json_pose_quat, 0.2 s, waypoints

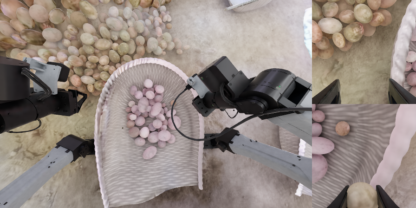R 165 -182 154, 21 10 -97, 61 -79 5, 28. L 183 255 227, 51 -8 -85, -16 -99 -1, 50. Camera 53 1 573, 25 -4 -97, -4 -100 3
{"right": {"position": [0.165, -0.182, 0.154], "rotation": [0.015, -0.939, -0.324, -0.116], "gripper": 0.028}, "left": {"position": [0.183, 0.255, 0.227], "rotation": [0.019, 0.959, -0.081, 0.270], "gripper": 0.050}}

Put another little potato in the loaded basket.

{"right": {"position": [0.189, -0.129, 0.137], "rotation": [0.002, -0.933, -0.324, -0.157], "gripper": 0.022}, "left": {"rotation": [0.018, 0.959, -0.081, 0.269]}}
